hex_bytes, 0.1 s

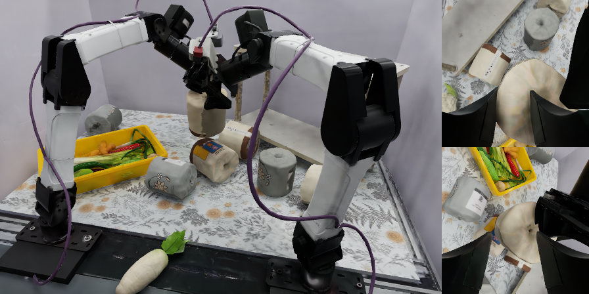R -34 293 753, -80 48 35, 4 -54 84, 66. L -25 315 843, 82 58 -3, -10 10 -99, 40. Camera 597, 0 52 86, 100 0 0

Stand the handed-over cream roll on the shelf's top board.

7E27EE83980682D81C457800800800800800800FFF
